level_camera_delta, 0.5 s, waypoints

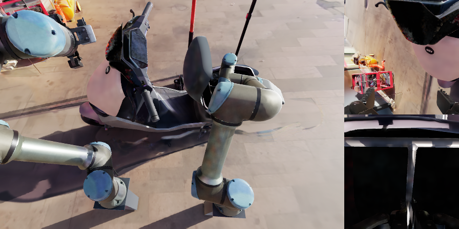R 338 938 839, 8 97 23, -12 -22 97, 8. L -337 358 512, -30 59 75, 23 81 -54, 88. Camera 1568, -1 84 54, 100 1 0

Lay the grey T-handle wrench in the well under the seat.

R496534514498504502492 L500500500
